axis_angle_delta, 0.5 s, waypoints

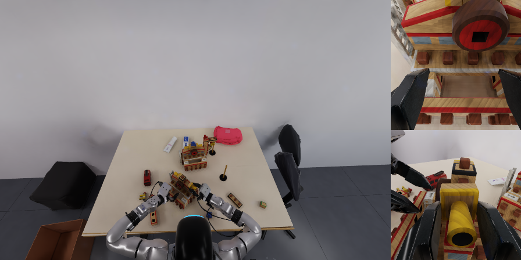R 313 14 162, 53 84 -5, 85 -53 6, 31. L 310 123 113, 69 -52 -50, -60 -80 0, 67. Camera -61 -8 1004, 70 1 -72, 2 -100 1

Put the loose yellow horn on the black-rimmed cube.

right position: 1.2 1.1 -0.1; rotation: 0.75 0.26 -0.61 5.1; gripper: 0.0
left rotation: 0.37 -0.39 0.85 0.2; gripper: 6.7
